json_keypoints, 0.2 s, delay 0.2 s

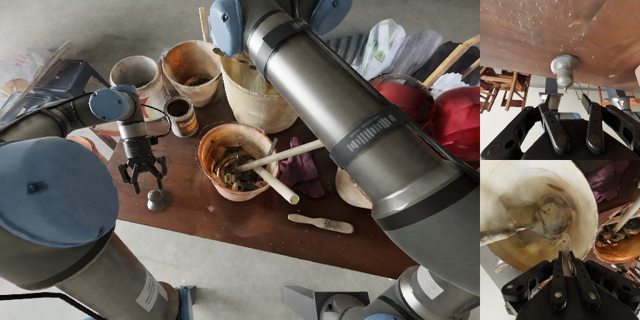R 677 -44 336, 15 11 -98, -97 19 -13, 17. L 377 291 96, -77 -15 -62, 20 -98 -1, 67. Camera 151 1 790, 43 -1 -90, 0 -100 0
{"right": {"points": [659.0, -56.8, 454.3, 695.2, -47.2, 338.8, 658.8, -40.0, 334.1]}, "left": {"points": [468.6, 309.7, 171.3, 385.4, 249.0, 96.0, 368.1, 333.8, 96.6]}}

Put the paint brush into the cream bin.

{"right": {"points": [699.5, -83.8, 457.2, 727.2, -68.8, 341.0, 708.2, -61.5, 339.2]}, "left": {"points": [468.7, 309.9, 171.3, 385.5, 249.0, 96.0, 368.1, 334.2, 96.6]}}
